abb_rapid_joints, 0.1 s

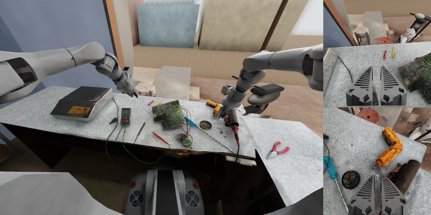R joints 10 -40 -118 -49 89 -60 21, 387 -381 48, 20 6 -98, 27 -96 -1, 24. L joints 4 48 80 -78 -103 53 24, 485 214 148, 56 -15 -82, -26 -97 0, 31. Base. Camera -231 25 573, 81 0 -59, 0 -100 1
T_ROB_R: MoveAbsJ [10.2,-40.1,-118.1,-48.7,88.9,-59.9,20.8], vmax, fine, tool0;
T_ROB_R: g_MoveTo 24.0;
T_ROB_L: MoveAbsJ [3.8,48.2,80.4,-78.0,-102.9,53.3,24.3], vmax, fine, tool0;
T_ROB_L: g_MoveTo 31.1;
Set_base [0.0,0.0,0.0];

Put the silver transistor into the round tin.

T_ROB_R: MoveAbsJ [10.0,-40.1,-118.1,-48.7,88.7,-59.9,21.0], vmax, fine, tool0;
T_ROB_R: g_MoveTo 23.8;
T_ROB_L: g_MoveTo 32.5;
Set_base [0.0,-0.1,0.0];
